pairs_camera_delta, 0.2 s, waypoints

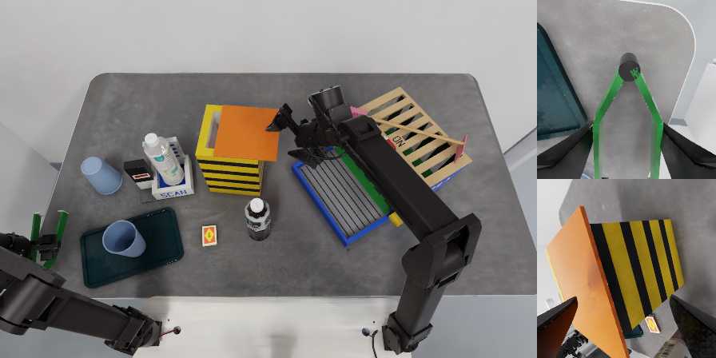R 28 -92 792, -66 2 76, 61 60 51, 89. L -577 184 827, -1 29 96, -99 10 -5, 61. Camera 893, 0 -43 -90

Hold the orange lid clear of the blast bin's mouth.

R: position x=-3 y=-5 z=-7 rotation rx=+1.6 ry=-1.1 rz=-0.4 grip=-1 | L: position x=+1 y=+0 z=+0 rotation rx=+0.0 ry=+0.3 rz=+0.3 grip=-3
